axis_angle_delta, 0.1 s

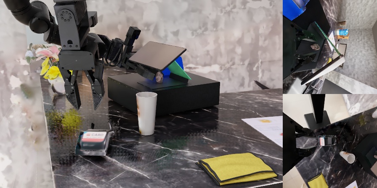R 264 -172 167, 11 29 -95, 95 -32 1, 39. L 558 274 128, 54 -77 -34, -78 -61 13, 51. Camera 225 -1017 416, 20 94 -26, 98 -21 -1

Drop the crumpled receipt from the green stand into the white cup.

right position: 0.0 0.0 0.0; rotation: 0.05 0.51 0.86 0.1; gripper: 4.0
left position: 0.8 -0.9 -0.2; rotation: -0.29 -0.96 -0.03 0.5; gripper: 1.1
